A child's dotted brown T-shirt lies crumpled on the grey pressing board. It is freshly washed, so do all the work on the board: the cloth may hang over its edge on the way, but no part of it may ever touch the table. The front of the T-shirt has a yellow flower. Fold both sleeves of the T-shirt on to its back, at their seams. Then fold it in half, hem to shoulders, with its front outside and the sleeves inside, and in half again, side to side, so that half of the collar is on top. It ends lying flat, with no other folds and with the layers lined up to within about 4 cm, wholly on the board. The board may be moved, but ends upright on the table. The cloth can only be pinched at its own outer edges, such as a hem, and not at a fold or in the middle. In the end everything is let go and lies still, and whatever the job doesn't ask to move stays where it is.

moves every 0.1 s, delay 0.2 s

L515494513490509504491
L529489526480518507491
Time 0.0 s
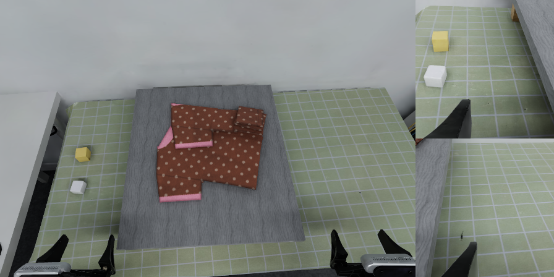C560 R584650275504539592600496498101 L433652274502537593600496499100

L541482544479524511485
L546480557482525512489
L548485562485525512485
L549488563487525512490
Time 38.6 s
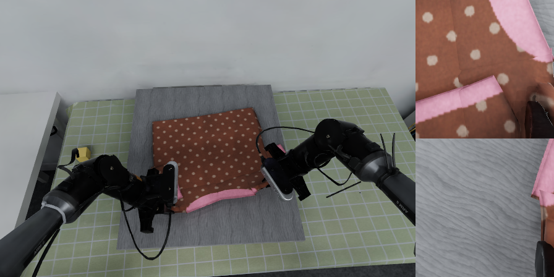C560 R538652306462592494454487588012 L478657292547588496502495400012

R497455520507514512490 L493445531524496493490
R495449526512513512490 L493440537525494494490
R494446530515512511490 L493436541525494494490
R494445536517512510490 L492435544525493495490
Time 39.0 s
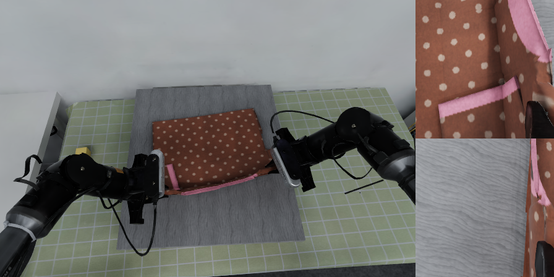C560 R537640311450587505470478593012 L475644299553583516504517402012

R494444541519512509490 L492434546525493496490
R495444545521512509490 L492434546526493497490
R494444546522511509490 L492434546526493498490
R494445545522510508490 L491436545525493498490
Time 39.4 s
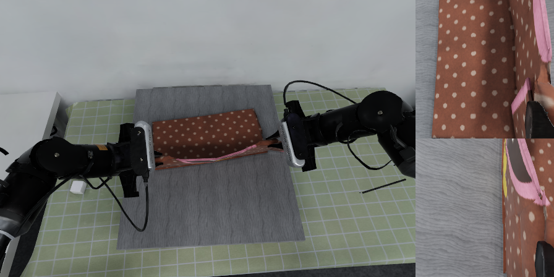C560 R535623322444579525482459589012 L473626313555574539511540409012

R494446544522510508490 L491439544525494499490
R493450543521509508490 L490442543524494500490
R491452542521509507490 L490442541525494500490
R491453541521508507490 L489442539525493500490
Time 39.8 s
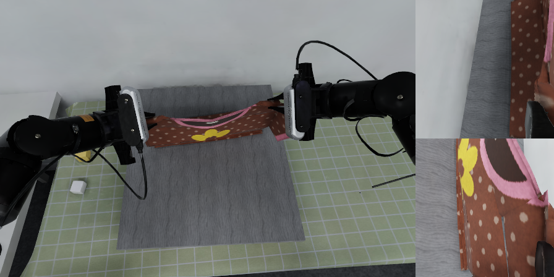C560 R534605335441565549495437577012 L472608328553560560516562423012

R491453540522508507490 L489442538525493500490
R494455538522508506490 L490443536525493500490
R494455537522508506490 L491444534524493500490
R495455533521507506490 L492445529523493500490
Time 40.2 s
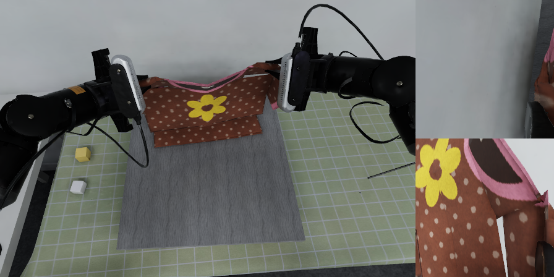C560 R531590347442548566504421561012 L469594341549545575518579441012

R496455529521507506490 L494444524523494499490
R498456521520506505490 L496444515522495499490
R499457515518506505490 L498445508521495499490
R500469509512504504490 L499458502515497499490
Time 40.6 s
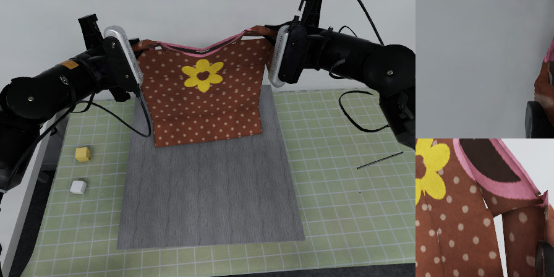C560 R529577357445529578512410542012 L467581352543527586520590461012

R500482506507503503490 L498470499510498499490
R500492505504502502490 L498480498506499499490
R500496505503501501490 L498483498504499498490
R500496504 L498484498504499498490
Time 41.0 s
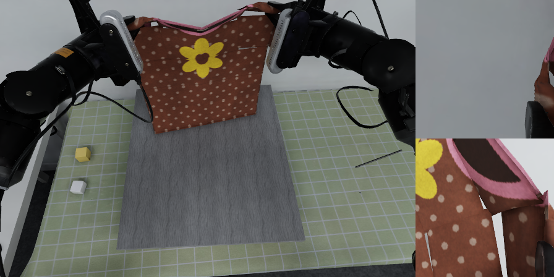C560 R528569359446519582515406531012 L467573354541517590521594473012

R500496504 L498483497504499498490
R500496503 L498486497503499499490
R500497502 L498489497
R500498501 L499493497
